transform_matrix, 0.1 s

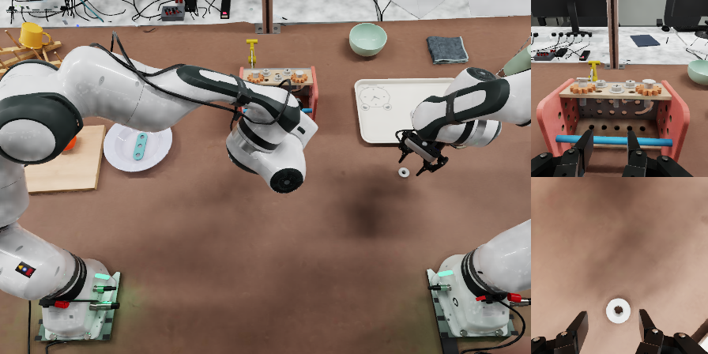R 329 -424 57, -15 17 -98, 70 71 1, 58. L 440 -29 200, 88 1 -48, 1 -100 0, 39. Camera -188 -2 1049, 44 2 -90, -1 -100 -2
right matrix: -0.694 0.705 -0.147 0.329 0.685 0.709 0.166 -0.424 0.221 0.014 -0.975 0.057; gripper: 0.058
left matrix: 0.484 0.005 0.875 0.440 0.001 -1.000 0.006 -0.029 0.875 -0.002 -0.484 0.200; gripper: 0.039

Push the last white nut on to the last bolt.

right matrix: -0.701 0.697 -0.150 0.331 0.682 0.717 0.148 -0.419 0.210 0.002 -0.978 0.033
left matrix: 0.484 0.005 0.875 0.440 0.001 -1.000 0.006 -0.029 0.875 -0.002 -0.484 0.201
